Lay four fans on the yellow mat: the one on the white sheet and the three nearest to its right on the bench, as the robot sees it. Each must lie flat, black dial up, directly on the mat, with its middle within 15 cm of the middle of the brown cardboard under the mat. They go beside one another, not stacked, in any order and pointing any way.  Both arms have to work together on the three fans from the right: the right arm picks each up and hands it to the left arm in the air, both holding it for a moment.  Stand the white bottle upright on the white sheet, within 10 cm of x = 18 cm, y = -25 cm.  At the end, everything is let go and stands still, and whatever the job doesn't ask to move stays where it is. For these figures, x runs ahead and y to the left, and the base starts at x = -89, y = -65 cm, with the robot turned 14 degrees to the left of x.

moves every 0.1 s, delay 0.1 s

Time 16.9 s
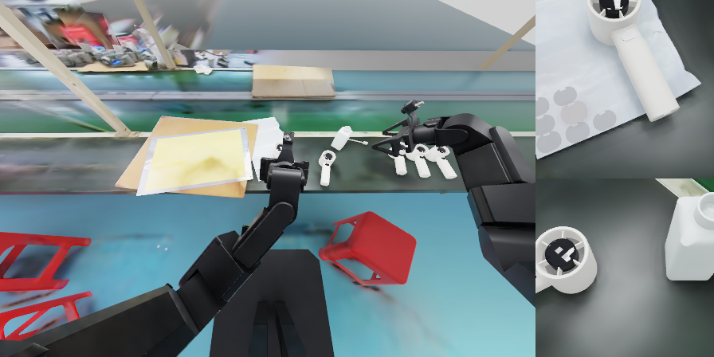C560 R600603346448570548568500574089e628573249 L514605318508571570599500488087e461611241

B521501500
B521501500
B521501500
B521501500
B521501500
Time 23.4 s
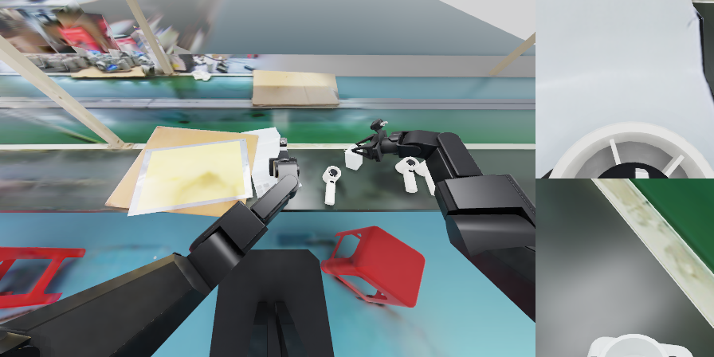C561 R583615353440566545555493583028e616573260 L510632346497574567600500505058e460600261

R500500500500500500490 L500500500500500500490 B500500500
R500500500500500500490 L500500500
R506497501496503500490 L501510489494499501490
R505498497 L501495496
R505498499 L503497497
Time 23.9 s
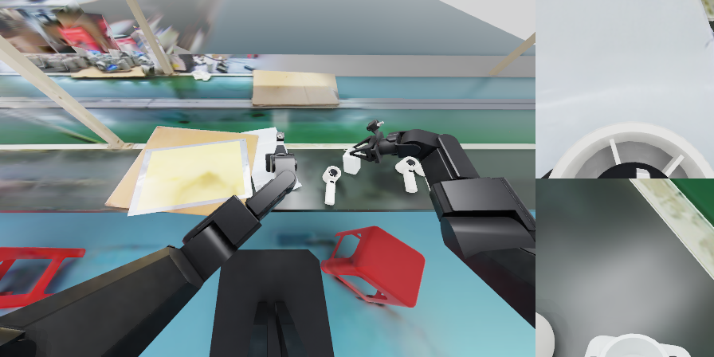C561 R580615350440570539553499585028e615575260 L507628347495574567600501506058e456598265

R505499499 L502498497e503503494
R506499499 L502498497
R506499499e506496497 L503500496
R506498499 L504501497
R505499498 L504499499
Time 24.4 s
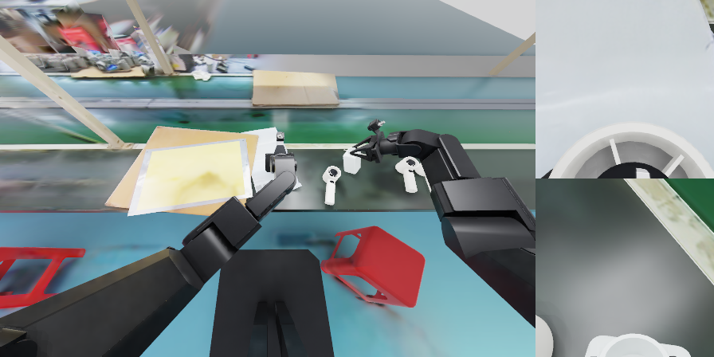C561 R581615351440569540554499584028e615575260 L507627347495574568600502506058e456599264

R498499499 L502499499
R496499500
R497499500
hold
hold
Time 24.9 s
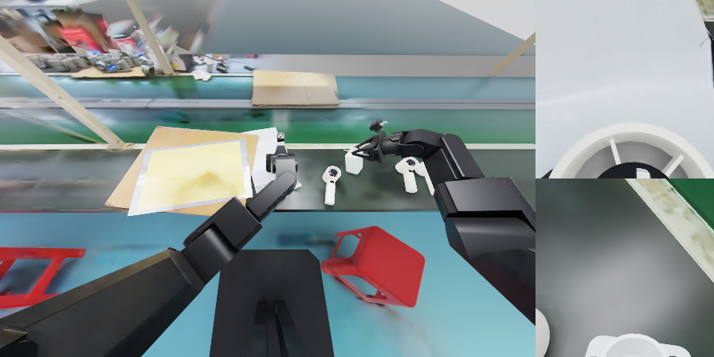C561 R582615350440569540554498584028e616574259 L507627347495574567600501506058e456599264

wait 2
R500493501501500501490 L498495501
R500487502502500503490 L495492502
R500474505504500506490 L488483505
R501462507506501508490 L480476509
R495460508508501508490 L468476514502501501490e466491516
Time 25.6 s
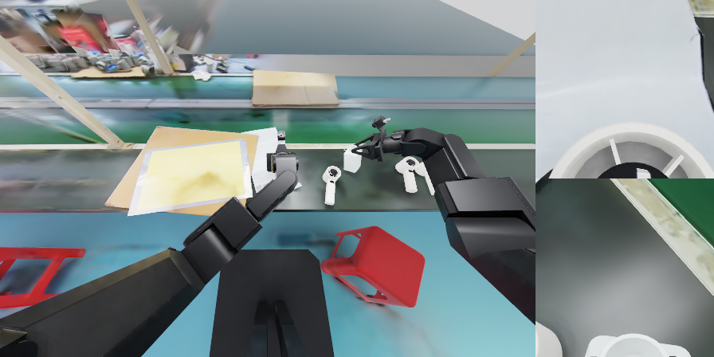C561 R580610351435564541554502584028e616574259 L508624345497576565600499505058e455599264

R487461509510500508490 L457476521504501501490e458489517
R469474505509500508490 L449481525505501502490
R457484503507500509490 L451489522504502501490
R440493497506498510490e477525496 L448494522503501501490
R439498497506498509490 L443495523503500502490
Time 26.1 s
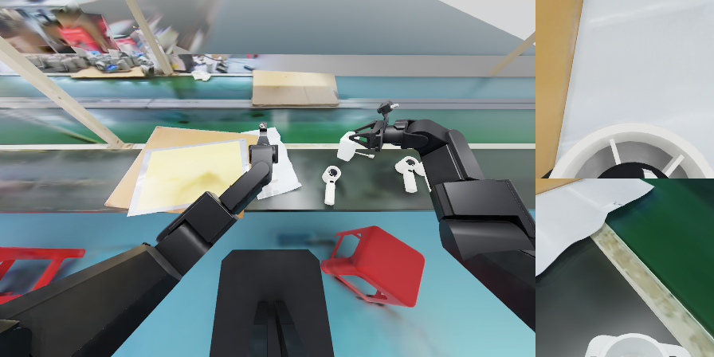C561 R569597354428548549556500583028e613577258 L491620351501575567600498501058e439596266

R441498496507498507490 L443495523503501502490
R441499497506499507490 L445494523503501501490
R441500496505498507490 L443492524503500501490
R445500498505499506490 L443492525503500502490
R448504500504499504490 L442495525502500502490
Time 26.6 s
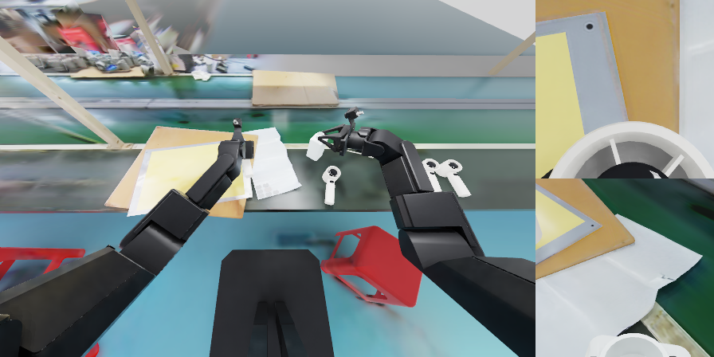C561 R542598354422534552556500583028e599589257 L469621358505573568600497495058e422593264

R447508498503498503490 L440498524501500502490e471485499
R449513498 L438499523501499503490e472485499
R451515499 L439499522501498502490
R455516499 L446499519501499503490
R459516499 L451497518501499502490
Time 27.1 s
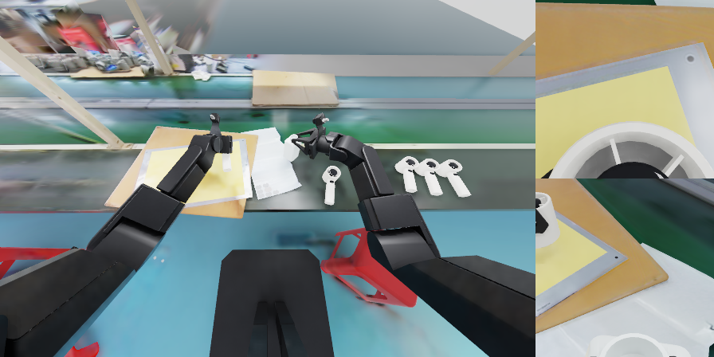C561 R518602354420529553555498584028e584596259 L448622365508571569600497491058e411588262

R472514499 L465496514
R482510499 L472495512501497502490
R493506500 L481494509
R497504500 L485493507
R498502500 L486493507
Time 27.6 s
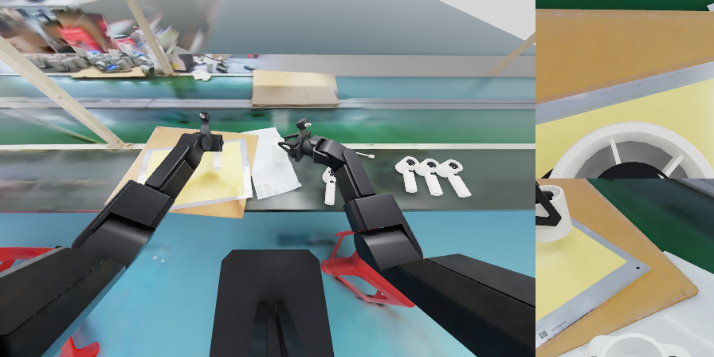C561 R508606354420529552554499584028e578598260 L440623368508571570600498490058e407585262

R498502500 L486493507
R498501499 L486493507
L486493507
L489494506
L495497503
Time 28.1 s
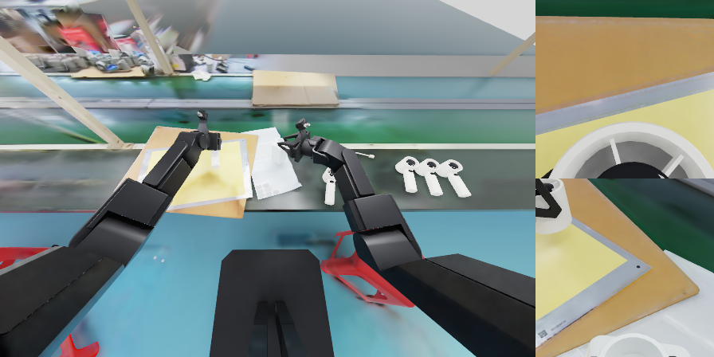C561 R508607354420529552554499584028e577598260 L438622369507571570600499491058e406584263

hold
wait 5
R500506499 L499506499
R499513497500500501490 L499513499499500500490
R500520496 L499524497
R501524496 L501530496
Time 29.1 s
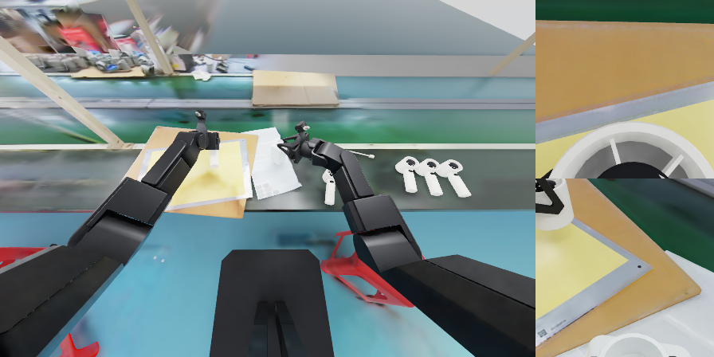C561 R507609353420528553554498584028e577598260 L435623370506570571600499492058e405584263

R502518498 L504527495
R502512500 L507523493497501500490
R503505501 L512516493497502500490
R503504501 L512512494
R503504501 L511509494
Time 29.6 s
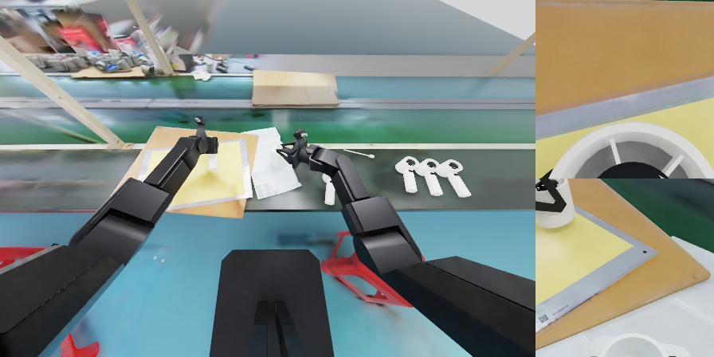C561 R507614353419527552554499584028e577599259 L432629370504571571600501493058e406584264

R503504501 L510508495
R503504501499500499540 L511507495499501499515
R503503500499499499540 L511507495499501499515
R502503500499499499540 L509506495499501499514
R502503500499500499533 L505504496
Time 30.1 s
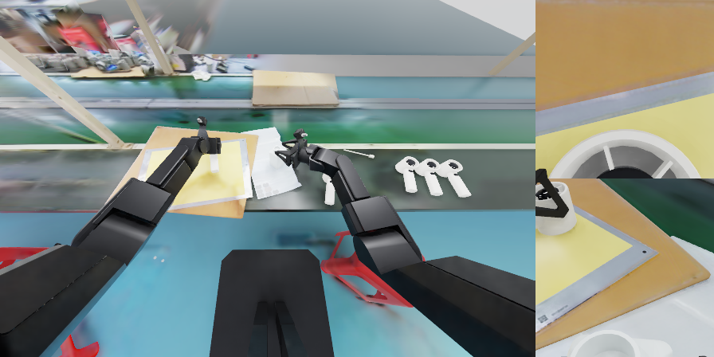C561 R507615353419527552554499584059e577599259 L434630370505571570600500493070e407584264

R502502500499500500518 L502504497
R502501500499500500509 L502504497
L501503497
L501502498
hold
